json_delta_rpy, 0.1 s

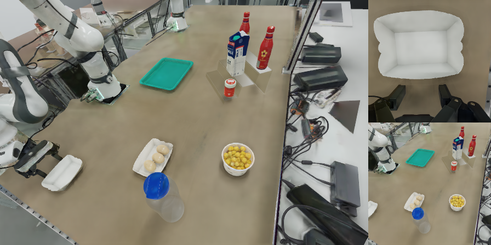R 512 107 19, 0 -1 -100, 100 -1 0, 65. Camera 539 841 642, -55 -34 -76, -41 91 -11

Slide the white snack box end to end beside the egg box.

{"arm": {"position": {"x": -0.4, "y": 0.6, "z": 0.0}}}
